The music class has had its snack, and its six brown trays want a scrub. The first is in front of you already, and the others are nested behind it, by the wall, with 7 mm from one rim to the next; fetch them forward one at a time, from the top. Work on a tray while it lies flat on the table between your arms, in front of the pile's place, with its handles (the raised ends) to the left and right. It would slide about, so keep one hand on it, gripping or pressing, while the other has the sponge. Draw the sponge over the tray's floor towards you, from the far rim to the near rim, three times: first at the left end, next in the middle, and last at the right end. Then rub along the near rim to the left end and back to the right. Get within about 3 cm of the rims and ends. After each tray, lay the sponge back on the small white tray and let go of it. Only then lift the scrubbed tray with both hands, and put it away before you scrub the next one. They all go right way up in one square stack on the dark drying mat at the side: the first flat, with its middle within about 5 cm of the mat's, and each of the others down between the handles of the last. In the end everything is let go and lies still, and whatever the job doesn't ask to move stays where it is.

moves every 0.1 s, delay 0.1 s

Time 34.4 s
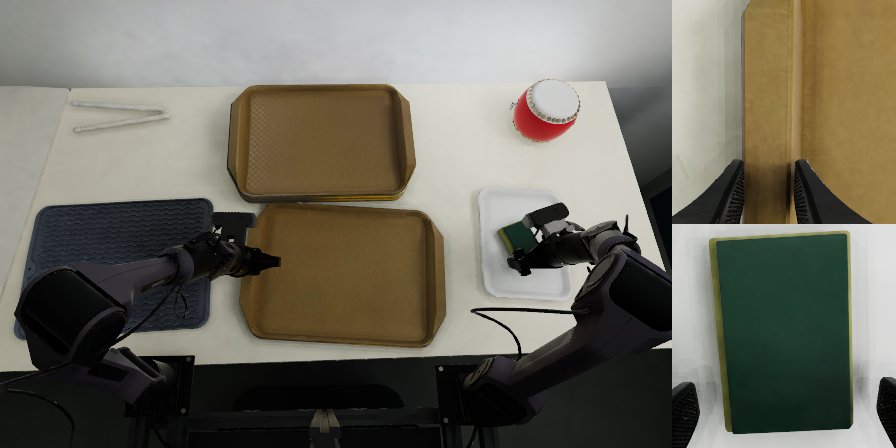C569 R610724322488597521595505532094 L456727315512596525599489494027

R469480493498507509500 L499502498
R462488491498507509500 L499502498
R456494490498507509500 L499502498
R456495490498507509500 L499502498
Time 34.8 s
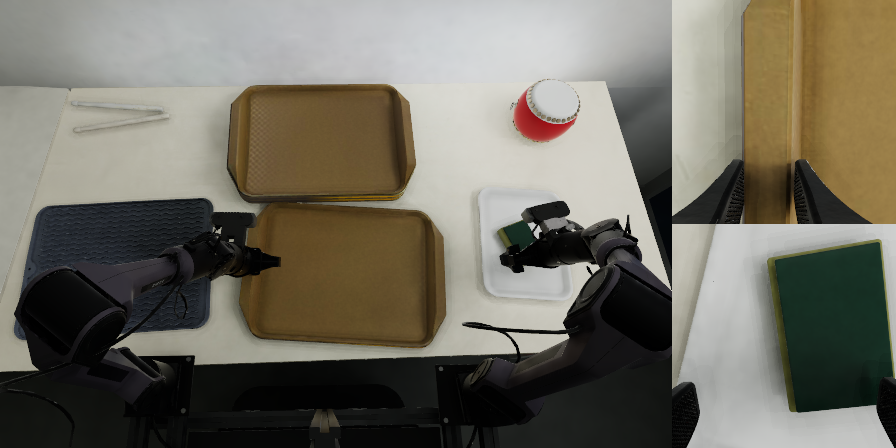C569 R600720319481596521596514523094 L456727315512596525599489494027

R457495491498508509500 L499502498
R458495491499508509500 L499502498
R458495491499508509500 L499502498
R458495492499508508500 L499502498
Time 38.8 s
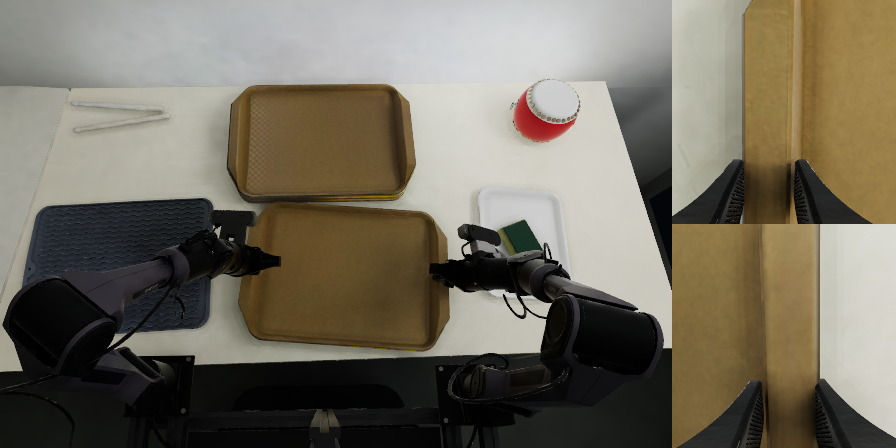C569 R559722309460589522590542493025 L457723315513596525599489493027

R502495506 L498495501
R502497505 L498498500
R502499503 L498499500
R501500502 L498500500
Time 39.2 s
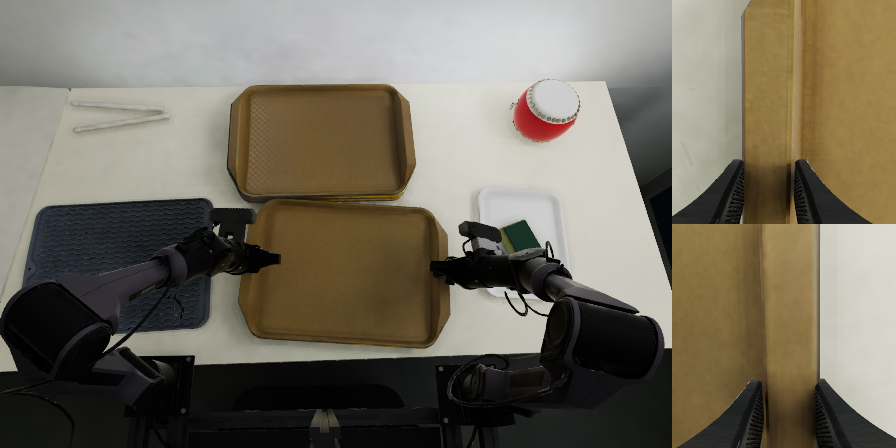C569 R559721311460589523590543495025 L457721315513596525599489494027

L498501499
L498501500
L498501500
L498501500
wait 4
R487499500 L484500498
R473498499 L470499497
R463499499 L460501495500499501490
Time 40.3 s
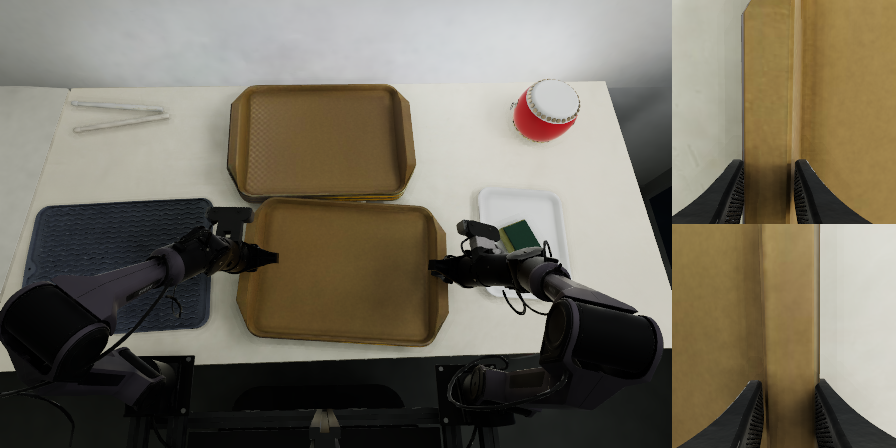C569 R555720312459588524590543495025 L453721316513596525599488494027

R460500497500499500490 L457502493
R460501497 L457503493
R460501497 L457503495500499500490
R461501498 L458503495
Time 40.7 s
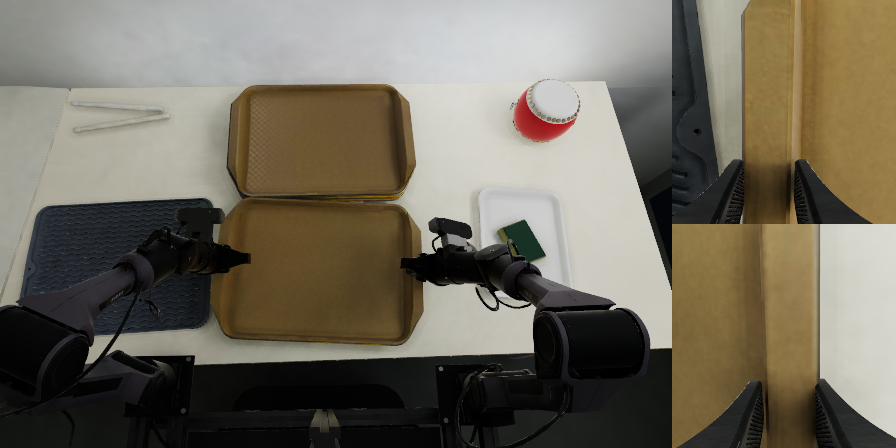C569 R541720312459588523590543497025 L439720314512596525599488496027

R461502498499500499490 L458503495
R461503497498500500490 L457503495500499501490
R461504496 L457503496
R461505496498500499490 L458502498
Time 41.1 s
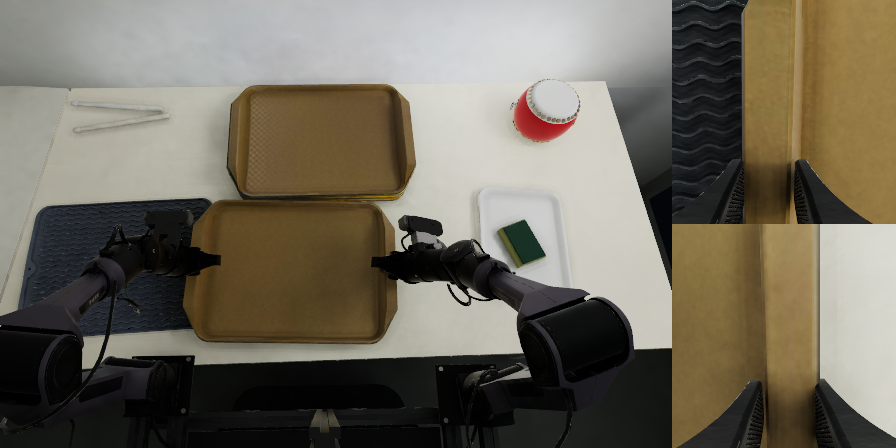C569 R527719313458588523590543500025 L425721312513597522599487500027

R461504497 L458501501503501502490
R461505497 L458500502504501502490
R461505496497501499490 L458500502503502503490
R462506496497502499490 L458500503503502503490
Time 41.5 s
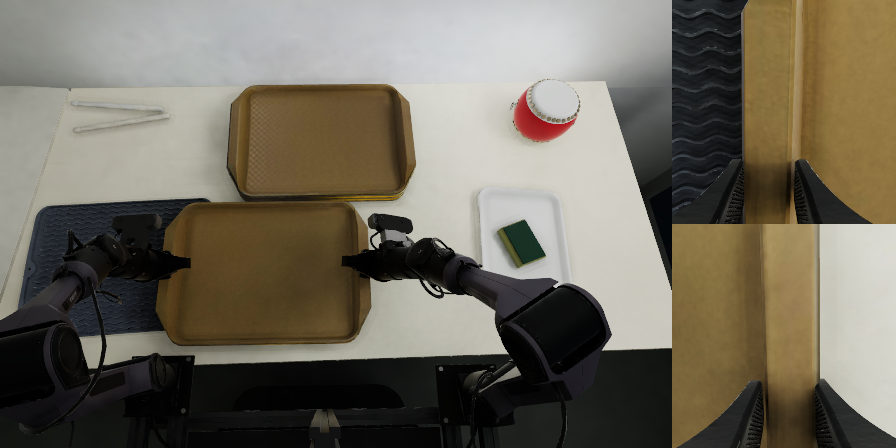C569 R513719314458588523591542503025 L411721310513597523599486503027

R461506496497502499490 L457500505503502503490
R460506496497502500490 L457499506504502503490
R460506496497502500490 L456499506503503503490
R460506495497502499490 L456499506503503503490
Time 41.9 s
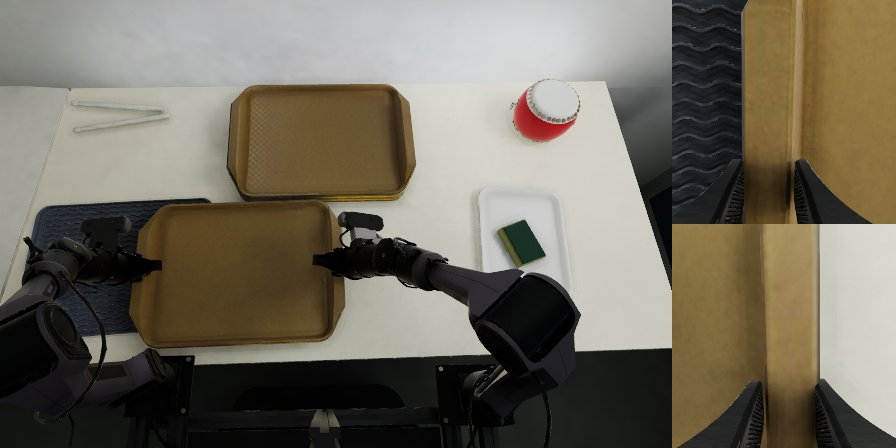C569 R499719315458588523591542505025 L397721309513596524599486504027

R460506494496502499490 L456499506503503503490
R461506494496502499490 L456499505503503503490
R461507493495502499490 L456499504502502504490
R462507492495502499490 L456499504502503503490
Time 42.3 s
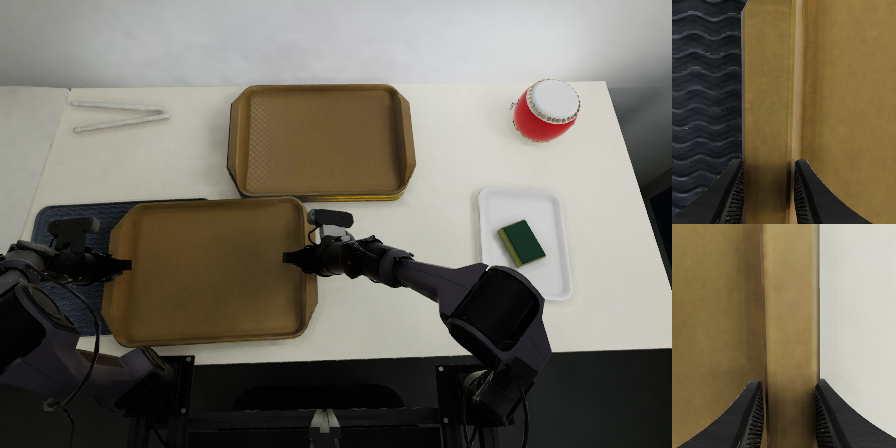C569 R485719316457587524590542507025 L383721309512596525599486505027

R462506492494502499490 L456499504501503503490
R462506491494502498490 L456500504501502503490
R462506491494502498490 L456500504501502503490
R462506491495502498490 L456500504501502503490
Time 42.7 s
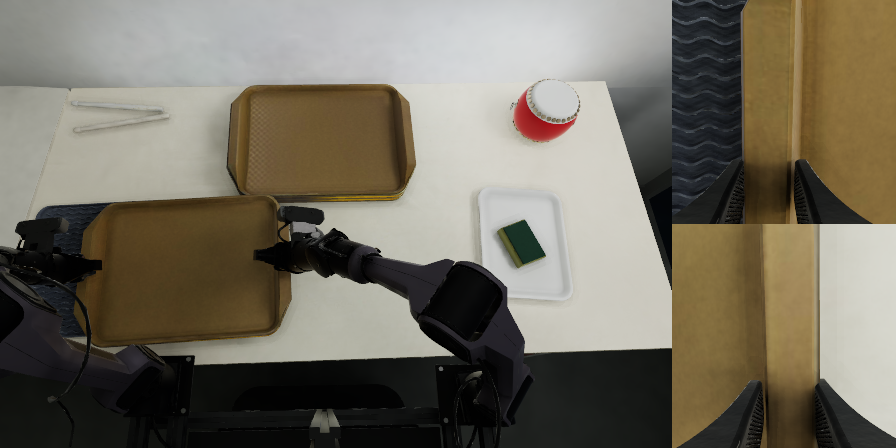C569 R471719318457587523590542508025 L369721309512596526599486507027

R461505492495502498490 L456500505501502503490
R462505492494502498490 L456500505501502503490
R462505493495502498490 L456500506500502503490
R462505493495503498490 L456499507500503503490
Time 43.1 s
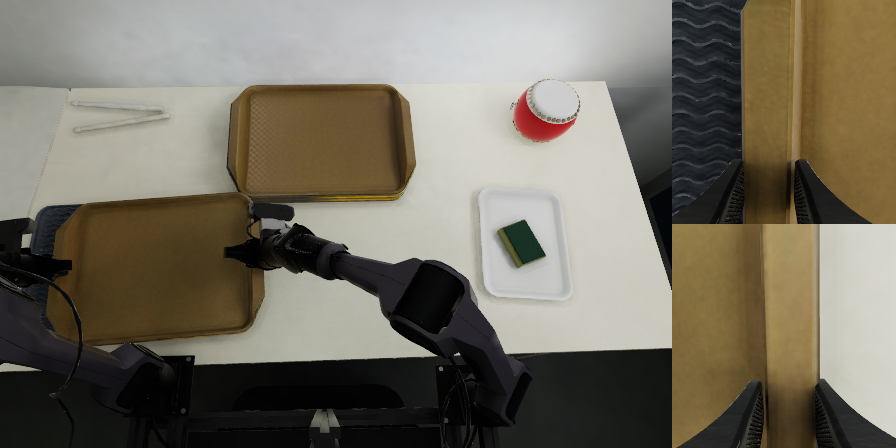C569 R457719319456587522590543509025 L355721309512596526599486508027

R463504494495503498490 L456499507501502504490
R477504493495503497490 L470500507501502503490
R480504493495503497490 L474500507501503503490
R481504493495503497490 L475500508500503503490
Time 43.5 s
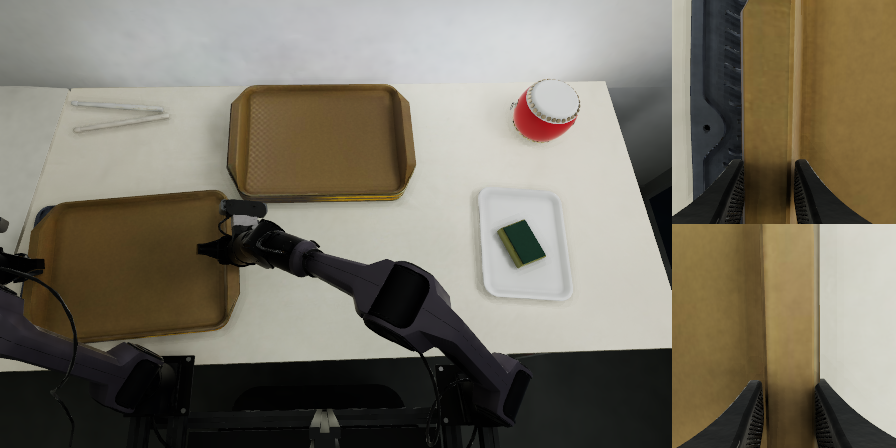C569 R446719321456587521590543511025 L344721309512596526599486509027

R481505492495503498490 L474499508500503504490
R486505491495503498490 L480500508500503503490
R491509491495503498490 L485504508501503503490
R495512491496503497490 L488508508501503503490
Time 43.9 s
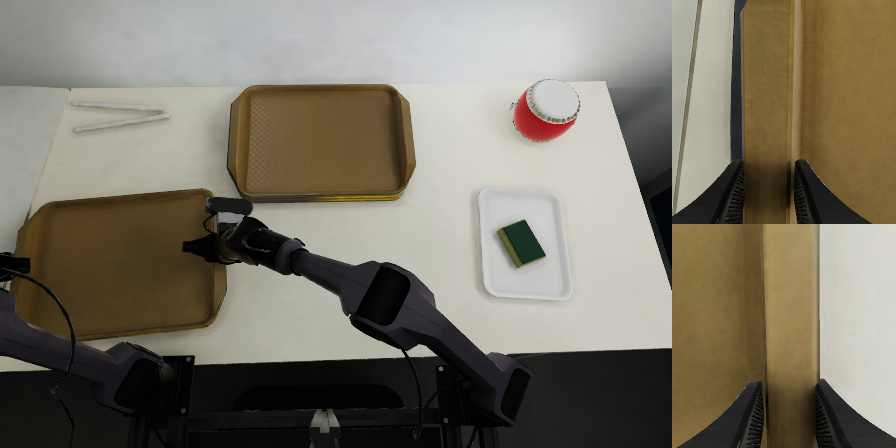C569 R440720321456587521590543511025 L338721309511596526599486510027

R496513492496503497490 L490509508501503503490
R497513492496503498490 L491509509501503504490
R498513493496503498490 L491508509501503504490
R498513493496503498490 L491507510501503504490
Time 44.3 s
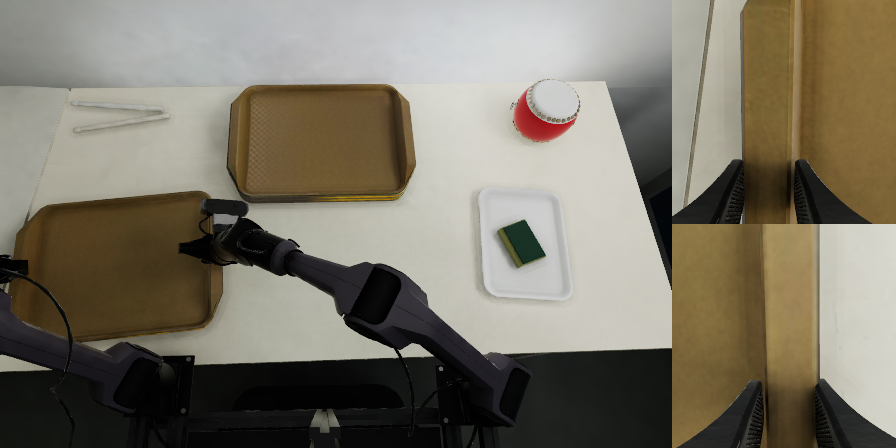C569 R438722321456588520590542511025 L336724309512596526598485510027

R497513493497503498490 L490507510501503504490
R498511492497503498490 L492505510501503504490
R500508492496504498490 L494503509501503504490
R501506492496503498490 L495502509502503504490
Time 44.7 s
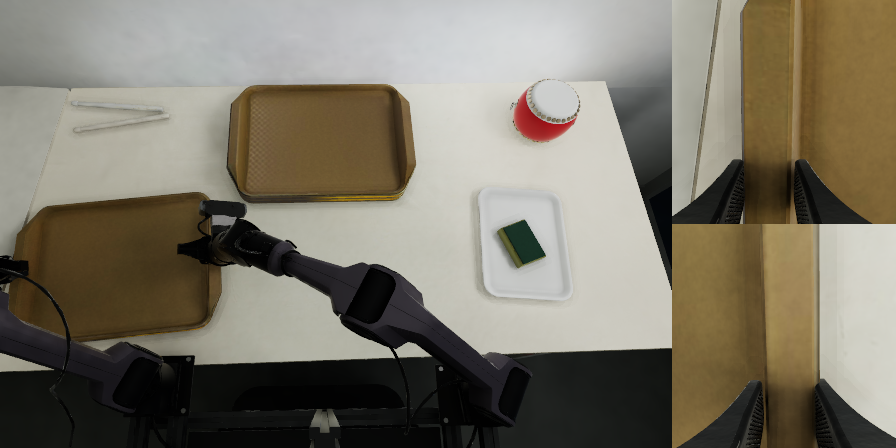C569 R437724322456588520590543511025 L335726309511596525598486510027

R502506491496503498490 L495502509502503504490
R502506491496503498490 L496502510501504504490
R502506491496503498490 L496502510501504504490
R502505492497503498490 L496501509501503503490
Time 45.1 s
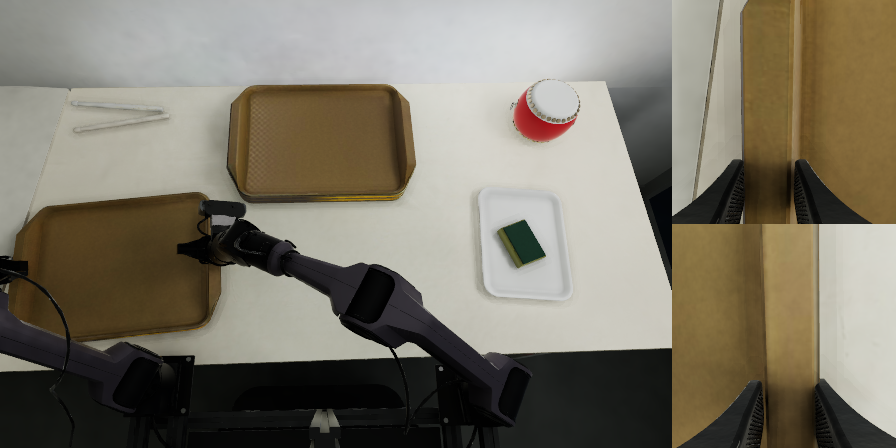C569 R437724321456588520590542510025 L335726309512596526598485510027

R502505493497503498490 L496501507501503503490
R501503496 L496499506501502503490
R502503497 L496499505501501503490
R502502498 L497499505
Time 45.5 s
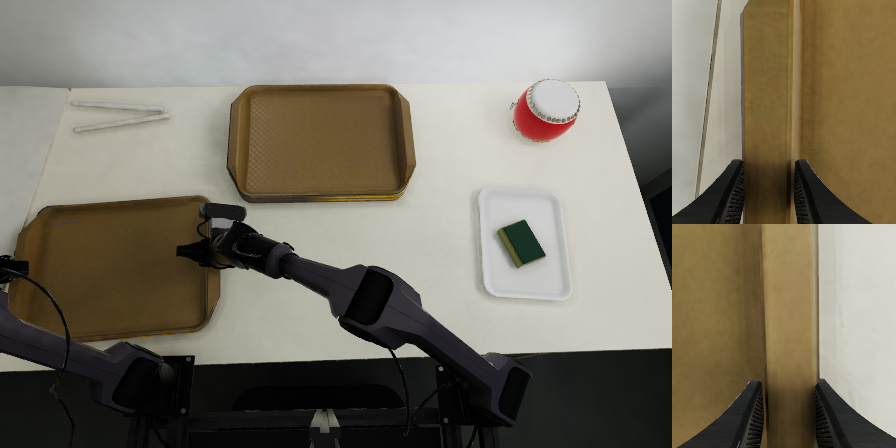C569 R436725320458588519591542507025 L335726310511596526599486508027

R502501499 L498499504
R502501500 L498500504
L498500502
hold
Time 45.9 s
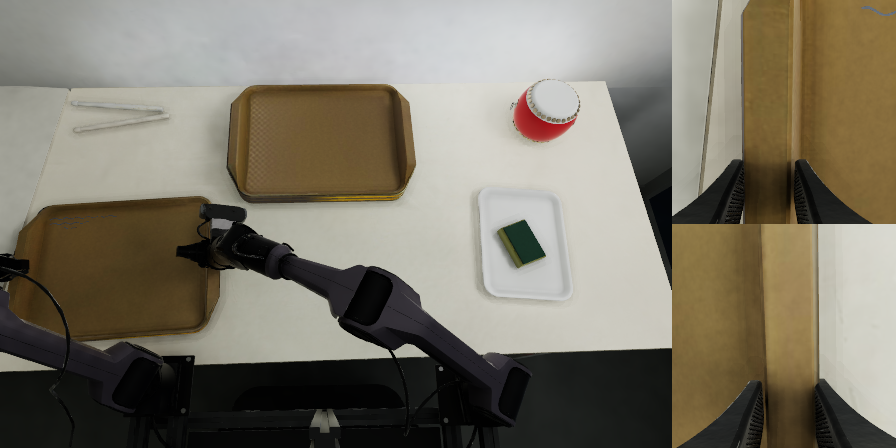C569 R436725320458589519591542506025 L334726311510596526599488507027

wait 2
R501500501501499500522 L499500500500499500520
R501500501501499500522 L499500500500499500520
R500500501501499500517 L499500499500499500516
L504500496499498496500
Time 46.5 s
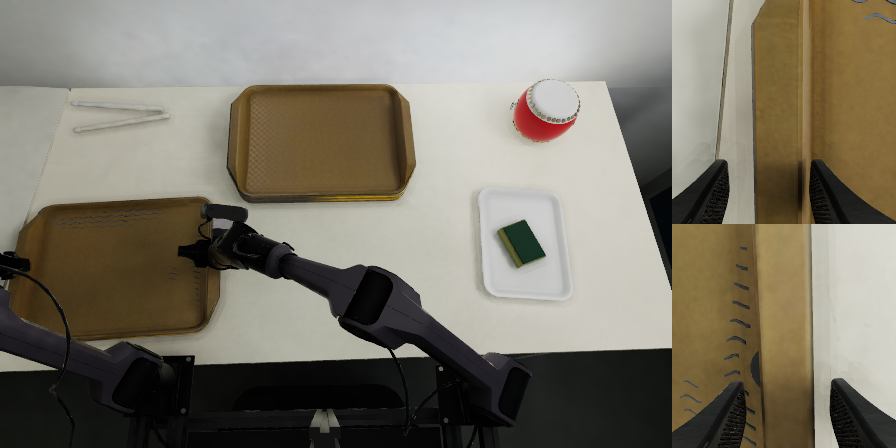C569 R437726320459589519591541505046 L332726312506596527600493505046

R498499499 L506500496499498495500
R498499499 L507500497499499495500
R498499499 L506501497499499496500
R502486500 L505487497500499497500
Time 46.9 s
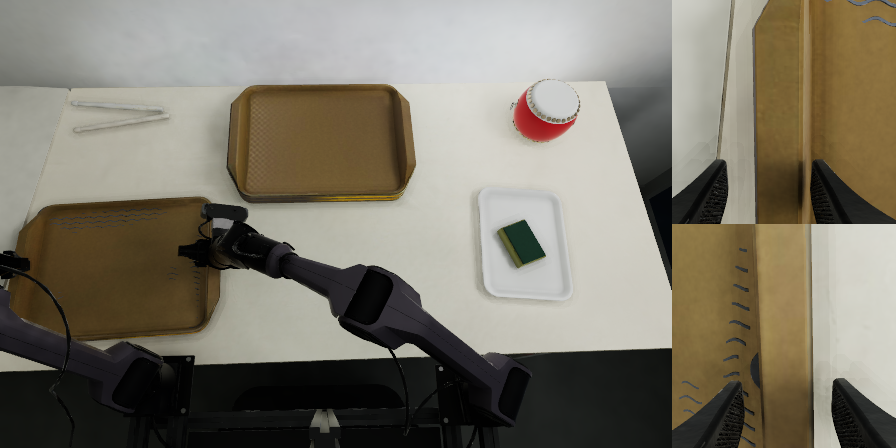C569 R437726320459589519591541506046 L333726312508596527599490505046

R507472501 L503473498
R517470507501500499500 L511469506
R526474513501501496500 L519471513500500502500
R534486520501501494500 L528481518500501503500
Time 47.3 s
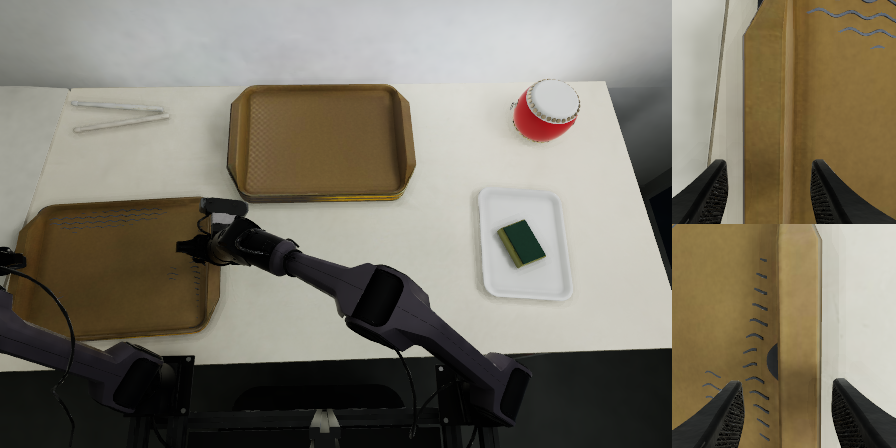C569 R440716321458588520591542507046 L335718313508596528599489508046

R538494523501501493500 L535490521
R539497524501501493500 L536495521500501503500
R539497523502501493500 L534496522501500504500
R538496523502501493500 L533495523501500505500
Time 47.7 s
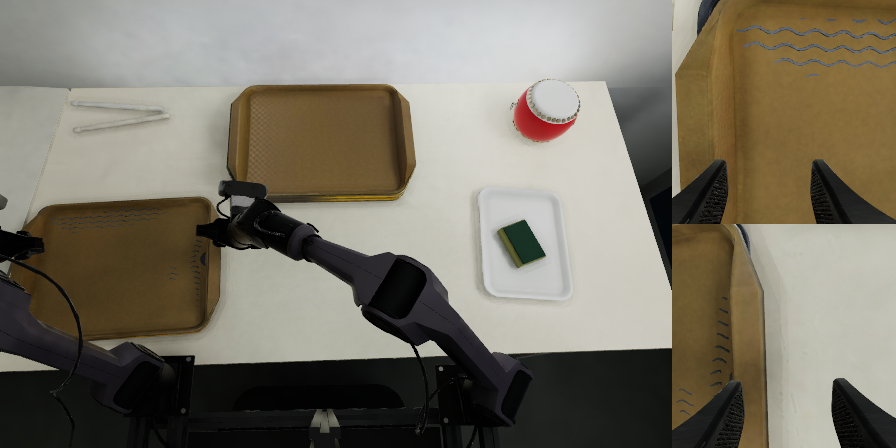C569 R452713329464590522593536506046 L348715320509596528599489506046

R538495523502500493500 L532495524502500504500
R538496523502500493500 L532494524502500504500
R538496523501500493500 L532495523501500504500
R538496523501501493500 L533494523501500504500
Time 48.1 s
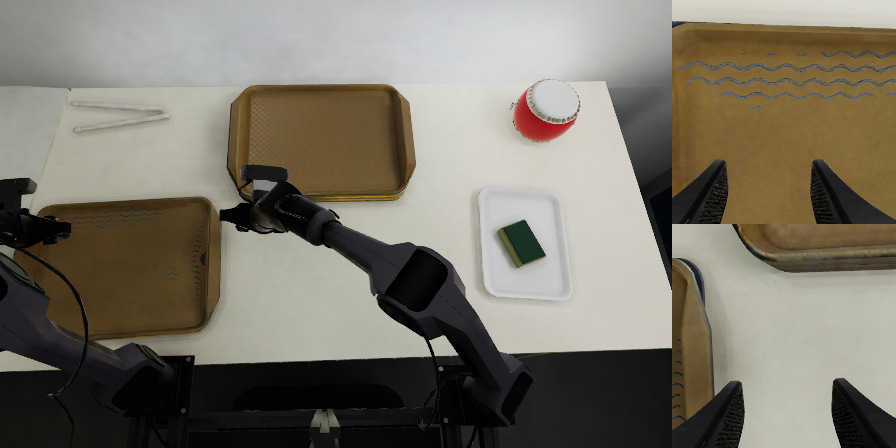C569 R464711337469592525595530507046 L360713328506595529600492505046

R538495522501501493500 L532494522501500505500
R538495522502501493500 L532494522502500505500
R538495522502500493500 L532495522502500505500
R538496522501500493500 L532494523502500504500
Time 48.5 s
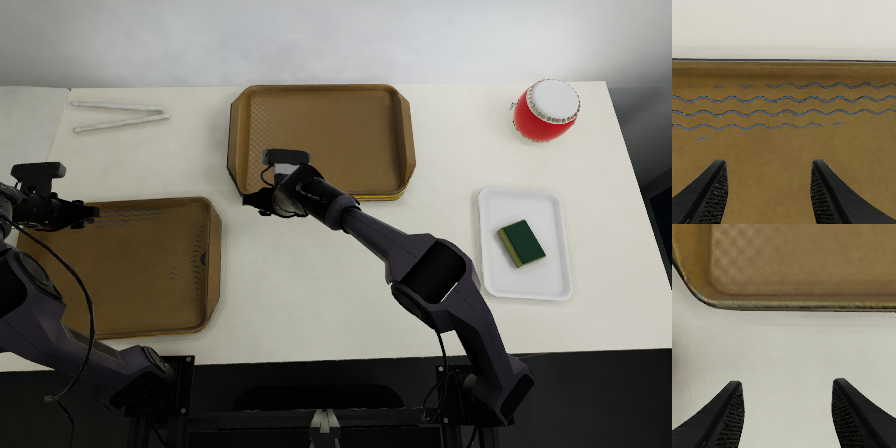C569 R476708345475593528597524507046 L372711335504595530600495505046

R539496522501501493500 L531494523502500504500
R539496522501501493500 L531494523502500505500
R539495522501501493500 L531493523502500505500
R538495521501501493500 L531493524502500505500
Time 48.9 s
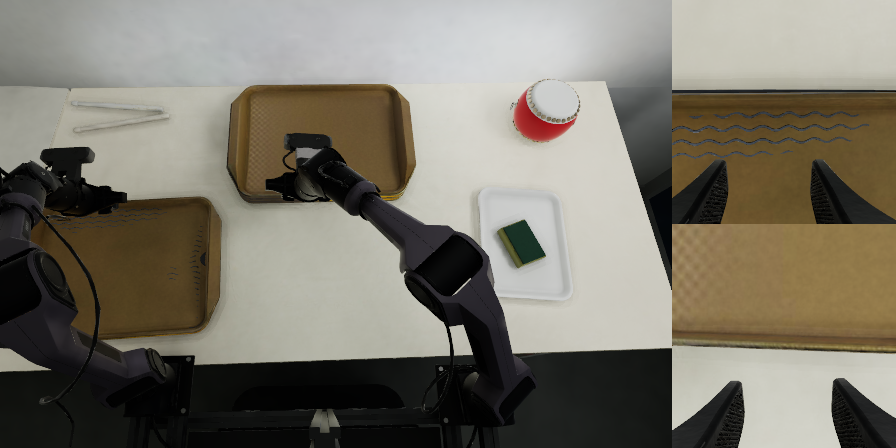C569 R488706352481593530598518507046 L384709342502595530600497505046

R538495521501501493500 L531491525503500505500
R538494522502500493500 L530489527504500505500
R538493522502500493500 L530489528504501505500
R537492523502501494500 L530489529504501505500
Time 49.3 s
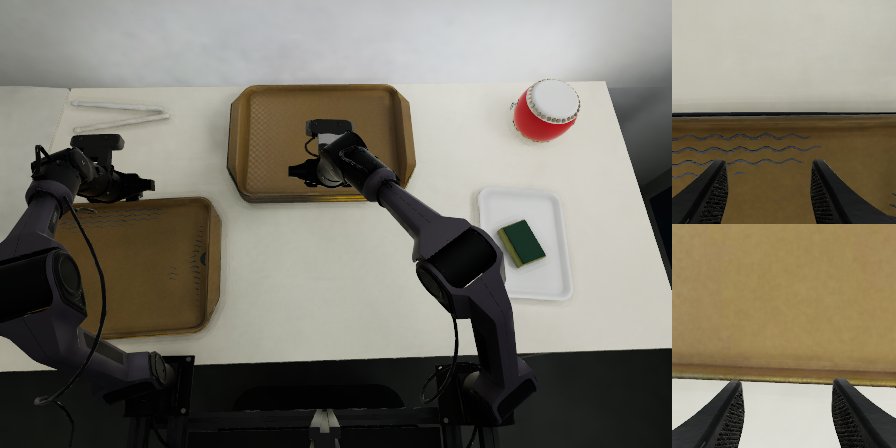C569 R500705359488594532599511507046 L396707349498595531600500505046

R536492523502501494500 L531491528504501504500
R536491524502501494500 L532493527503500504500
R536490524502501494500 L532494526502500504500
R536491524502501494500 L532494525502501504500
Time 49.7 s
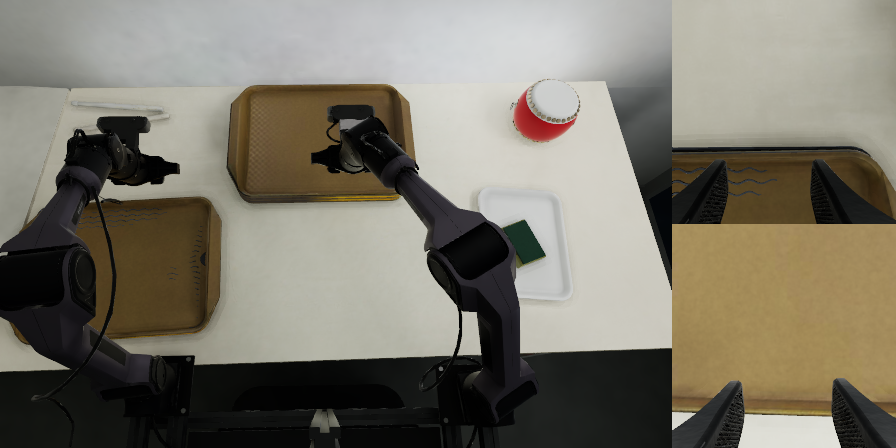C569 R512702367493594535600505506046 L407704358495594535600503504046

R536493524501501494500 L533494524501501504500
R536495524501501494500 L533494524501501503500
R537498523501501493500 L533494524501500503500
R537499523501501493500 L532494524502501504500
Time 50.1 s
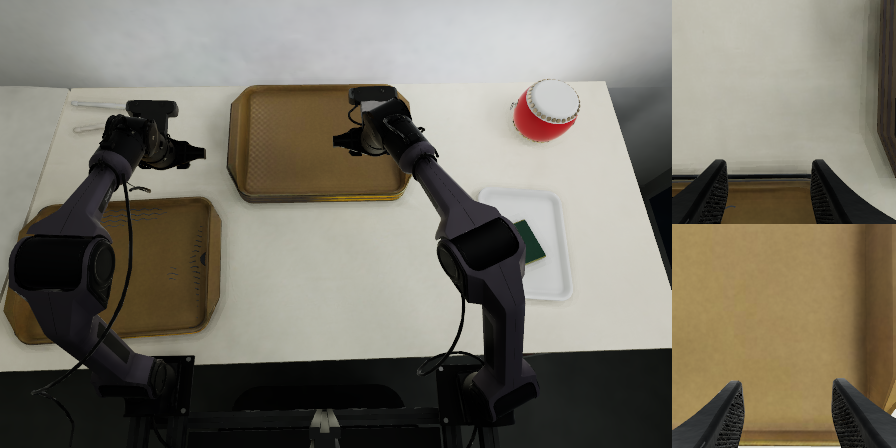C569 R523698375499592538600499505046 L419702366493593536600506504046

R537498523500501493500 L533494524502501504500
R536498523500501494500 L533493524502501504500
R537498523500501494500 L533493524502501504500
R525500514500501495500 L521495516501500503500
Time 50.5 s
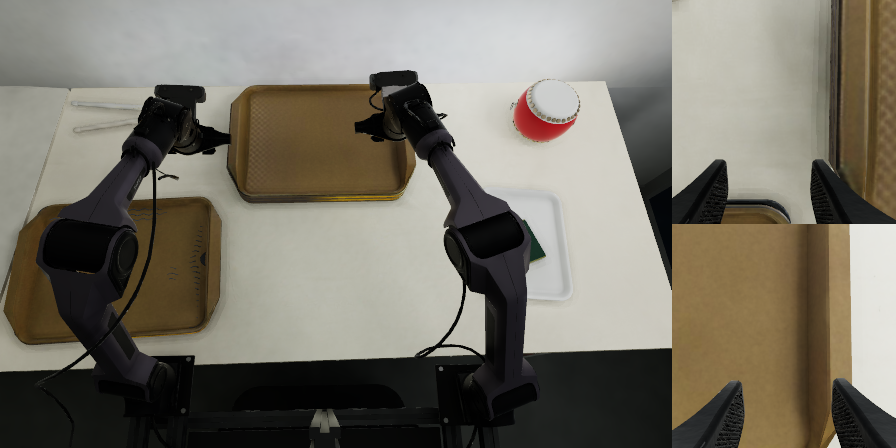C569 R535695383504591540600493505046 L431700374491592538600509503046

R523501513500501496500 L518496514
R521501513500501496500 L518496514501500503500
R520501513500500496500 L518496515501501503500
R517502509499501497500 L514497510501501503500
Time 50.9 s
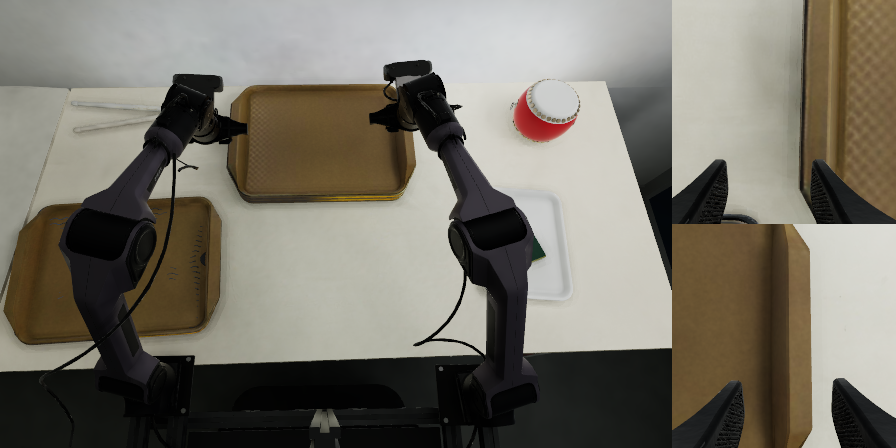C569 R542694387508590542599489504046 L437699378489592538599510504046

R510504504 L511497508
R504505501 L509497508
R501505500 L509497508
R501505499 L509497507502501502500
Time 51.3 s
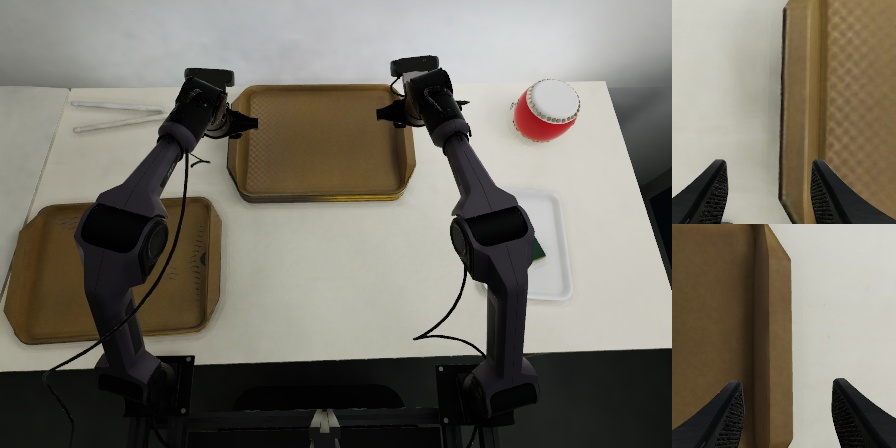C569 R544694388509590542599488504046 L441698380488592538599511504046

R502505499 L508498507502501503500
R501505499 L507498507502501503500
R501503500 L507497507
L506497506
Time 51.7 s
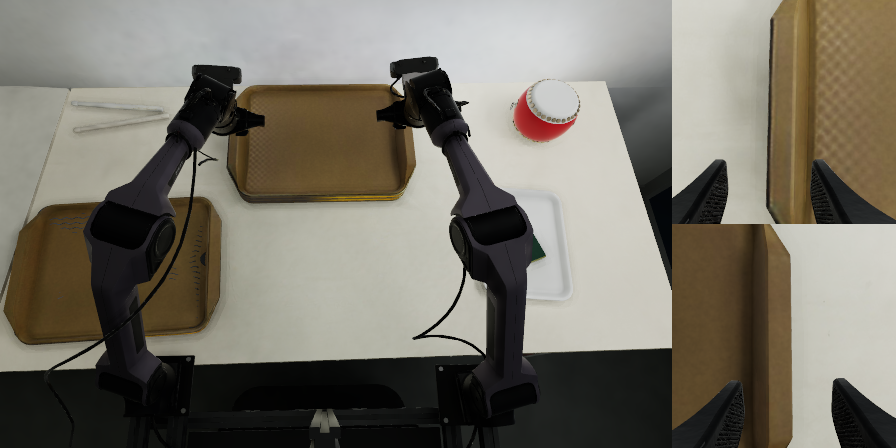C569 R544695388510591541599488504046 L444698382488591539599512504046

L504498505
L502499503
L501499502
L500499502
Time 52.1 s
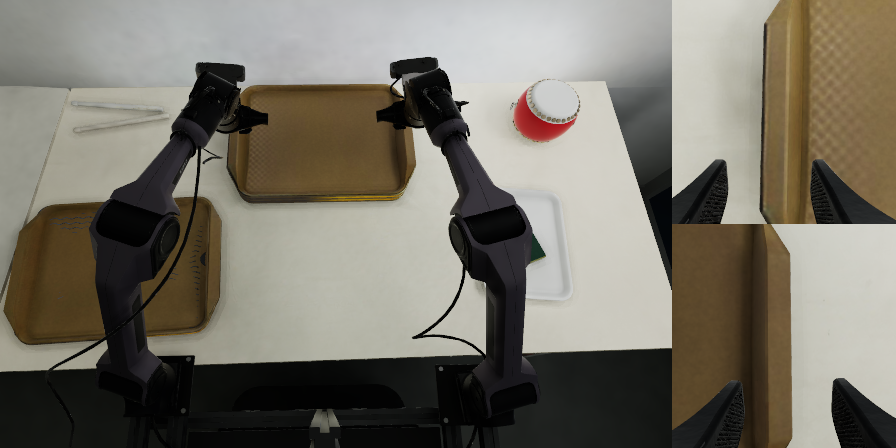C569 R544695388510591540599487504046 L445698383487591539599512504046

L500499502
L500499502
L501499502
L501499502
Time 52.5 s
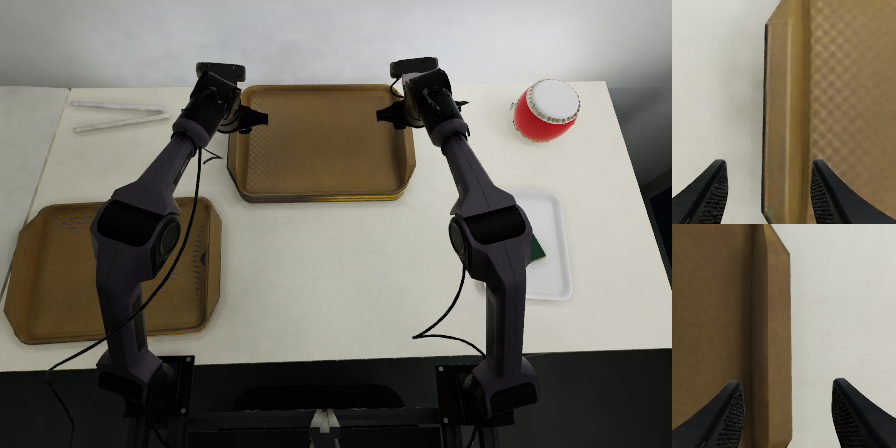C569 R544695388510591541599487504046 L445697383486591539599513503046

hold
hold
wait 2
R500512505 L499510506
R500524511 L498521512
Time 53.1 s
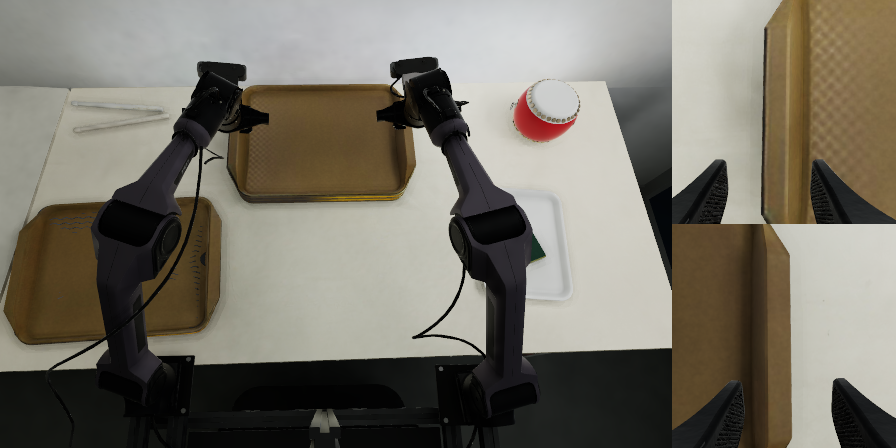C569 R545695388510591540599487504046 L445698383486591540599514503046

R500533516 L497529517
R499536518 L496531521
R499535518 L494530521
R499534517 L494529520
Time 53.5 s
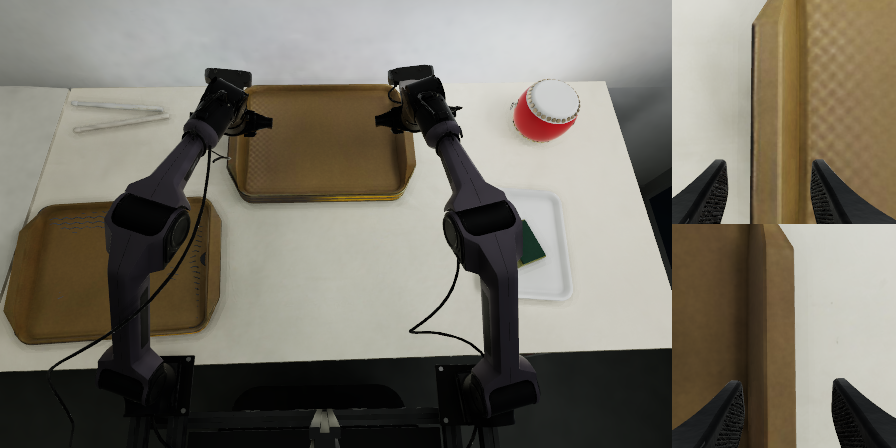C569 R545707393510592539599487504046 L445709388486591538599514503046

R499535514 L494530515
R500534510 L495530511
R499524506 L496521507
R499513503 L497513503
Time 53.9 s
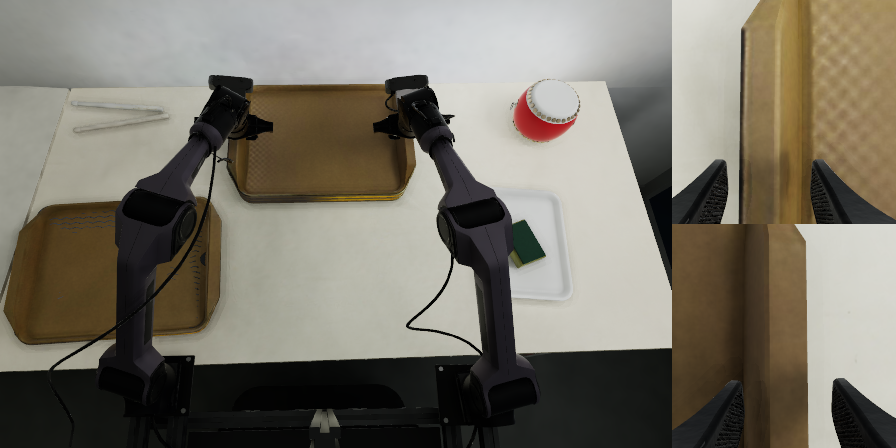C569 R545718396510591540599487504046 L444718391486591539599514503046

R499506501 L497506502
R499503501 L497502501
R500503500 L497502501
R500503500 L497502501
R499503500 L497502501
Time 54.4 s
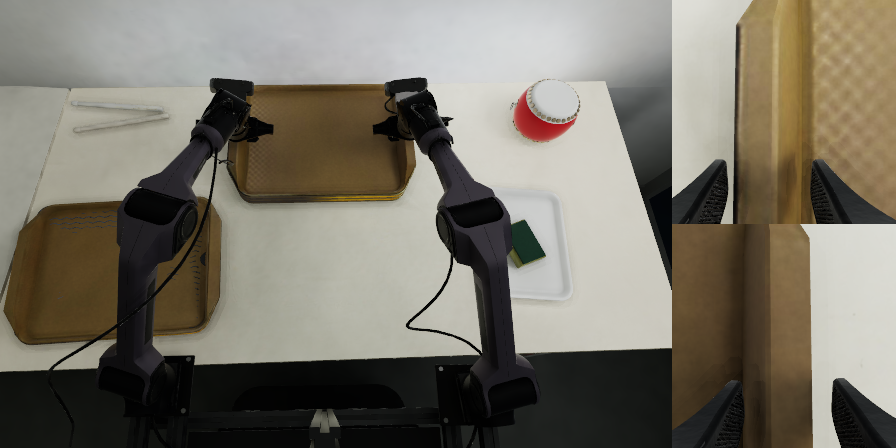C569 R545719396510591540599487504046 L444719392486591540599514503046

R499502500 L497502500
R500502500 L498502500
hold
hold
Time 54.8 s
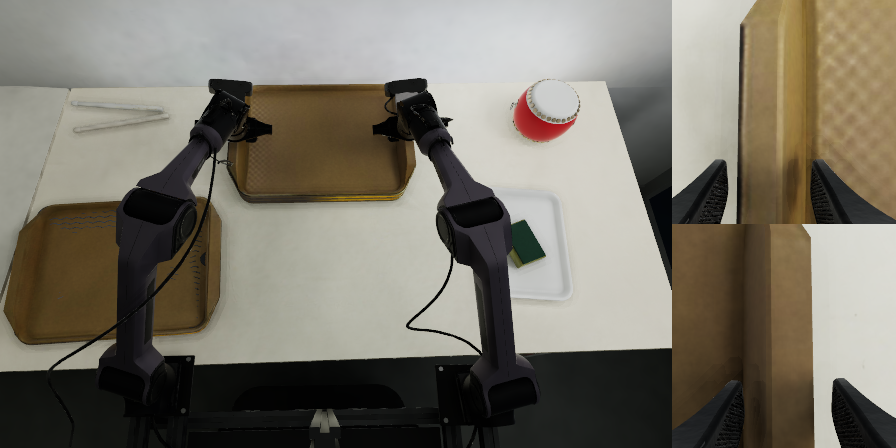C569 R545719396510591541599487504046 L444720392486591540599514503046

R500501500500500500460 L500499500500501500460
R500500500500500500460 L500499500500501500460
R500500500500500500470 L500500500500501500470
R501500500500500500471 L502500499500501500471
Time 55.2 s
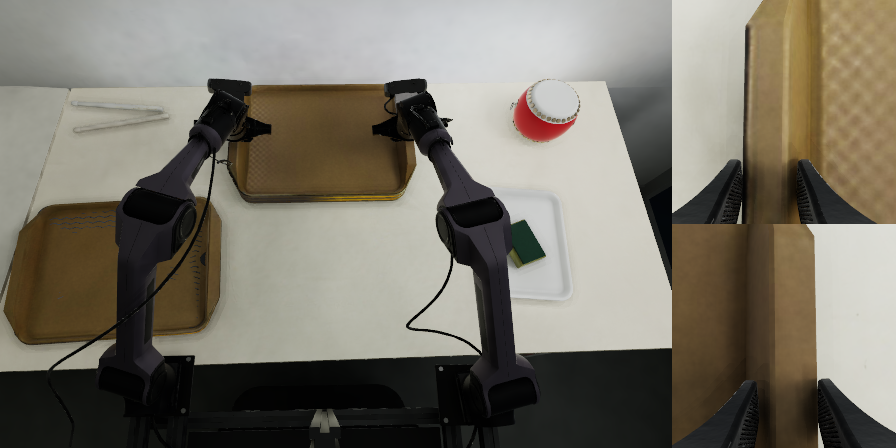C569 R545719396510591541599488504030 L443720392486591540599514503030

R501500500500500500471 L502500500500501500471
R501500500500500500471 L501500500500501500471
R500495500 L500495500
R501490499 L500490499
R501475499 L501474499
R501460499 L501459499
R501461500 L500461500
R500468502 L499467501
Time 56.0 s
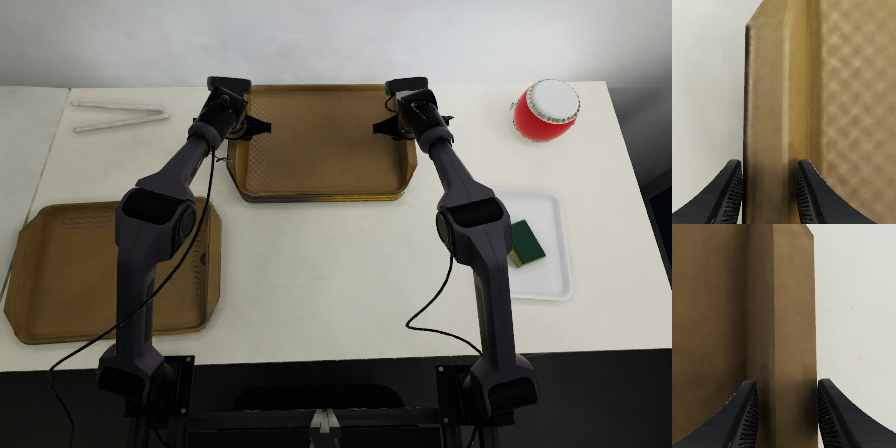C569 R545715395510592538599488503030 L443715391486592538599514502030

R500478503 L499478501
R500484503 L500484501
R500485503 L500485501
R500485503 L500484501
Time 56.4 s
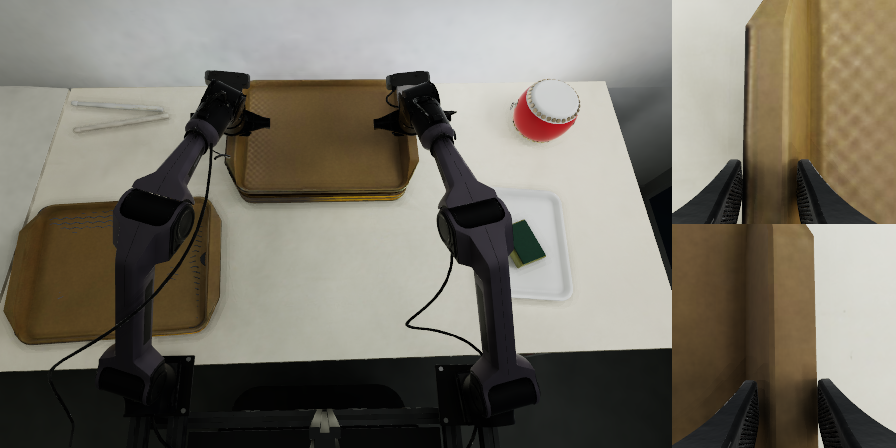C569 R545713395510592538599487503030 L443713391487591538599513502030

R500488502 L499487502
R500492502 L499491501
R500497501 L500496501
hold
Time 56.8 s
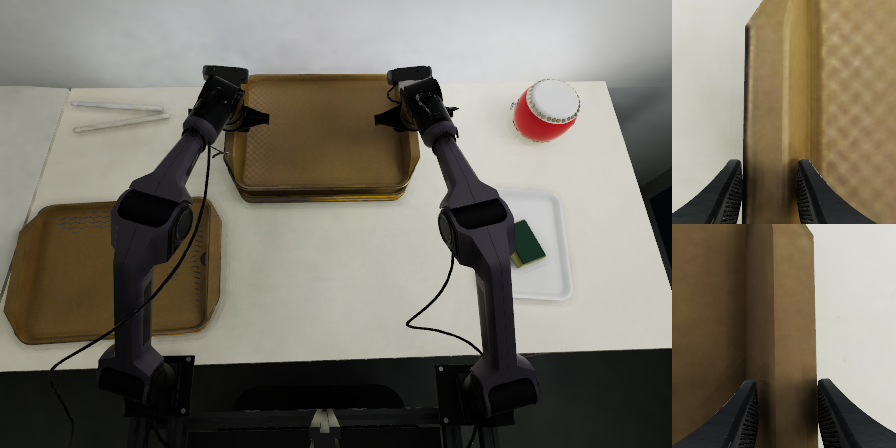C569 R545709396510591540599488503030 L443709392487591540599513503030

hold
hold
hold
R502502486 L502503486
R504502472 L504504472
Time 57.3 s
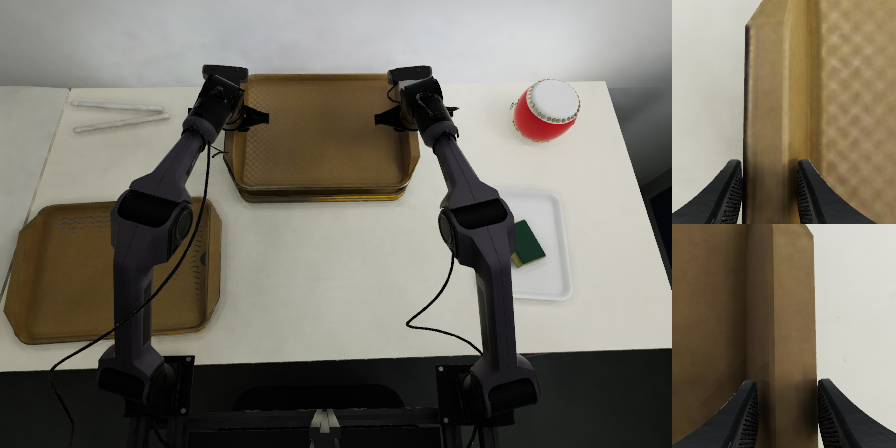C569 R545709395510591540599488503030 L444709391487591539599513502030

R506503463 L505505462
R506503461 L505504462
R505503461 L505504462
R505503461 L506504462
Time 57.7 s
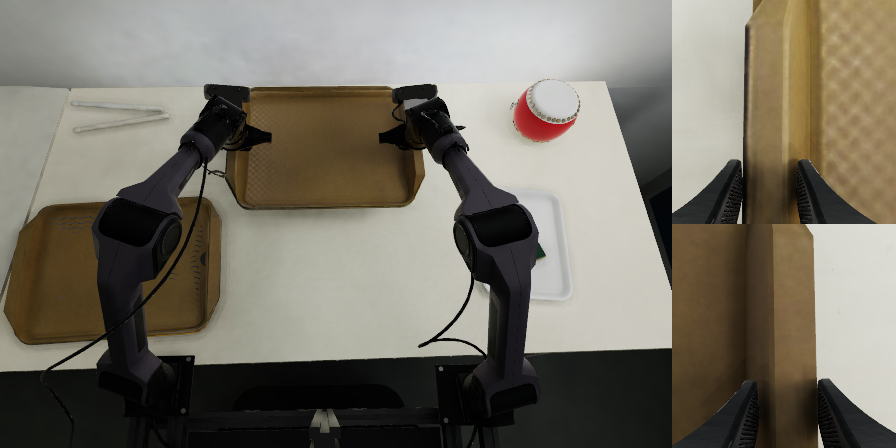C569 R548710381509591539599488504030 L446710377487591538599513503030

R505504460 L505504461
R505504460500501499490 L505505460
R506505459 L505505459
R506506458 L505506459
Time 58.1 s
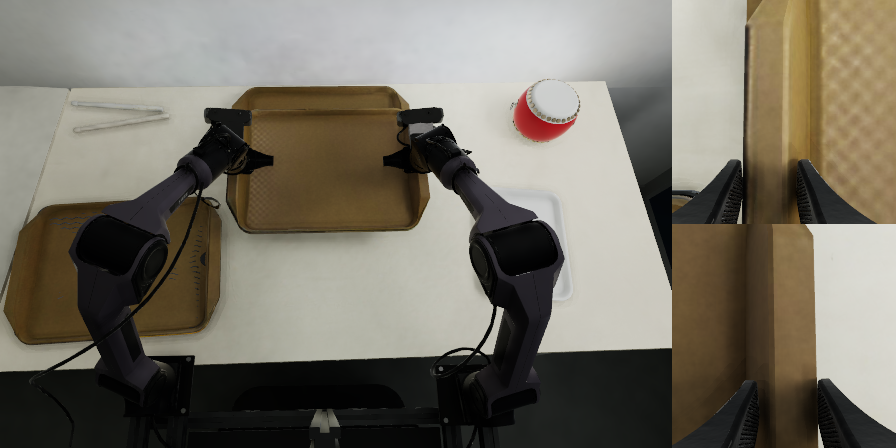C569 R549709368509591540599488504030 L447710363487591540599513503030

R507507457 L504506458500500501490
R507507457 L504507458
R507507456 L504507457
R507508456 L504507456
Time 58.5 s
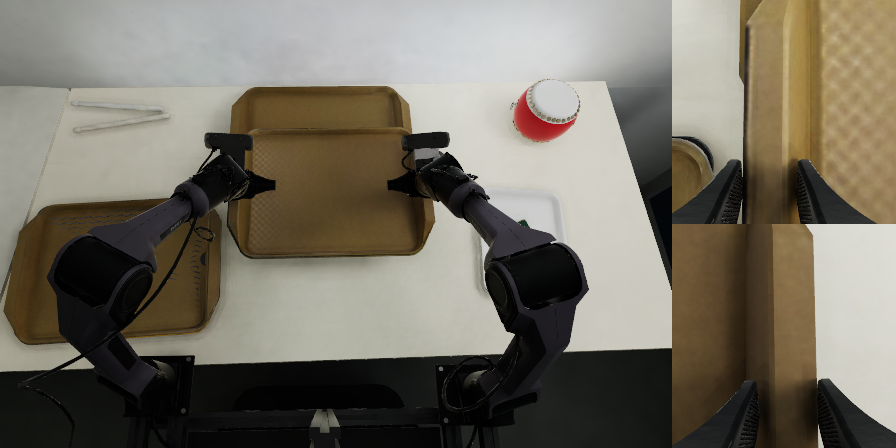C569 R551710354510591541599488503030 L449710350487591541599513503030

R507508456 L503507456
R507508456 L503507456498499501490
R507508455 L504508455
R507508455 L504508455
